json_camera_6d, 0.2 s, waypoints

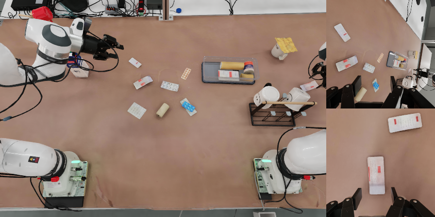R 838 -146 1075, 2 37 93, 33 87 -35, 62. L -207 -263 906, 75 3 66, 60 -45 -66, 62. Camera 1038, -2 -36 -93
{"right": {"position": [0.838, -0.146, 1.075], "rotation": [0.943, -0.315, 0.107, 0.332, 0.874, -0.354], "gripper": 0.062}, "left": {"position": [-0.207, -0.263, 0.906], "rotation": [-0.274, -0.894, 0.354, 0.601, -0.446, -0.663], "gripper": 0.062}}

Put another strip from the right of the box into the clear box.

{"right": {"position": [0.853, -0.142, 1.109], "rotation": [0.941, -0.321, 0.110, 0.339, 0.876, -0.343], "gripper": 0.062}, "left": {"position": [-0.208, -0.263, 0.906], "rotation": [-0.273, -0.894, 0.355, 0.601, -0.447, -0.662], "gripper": 0.062}}
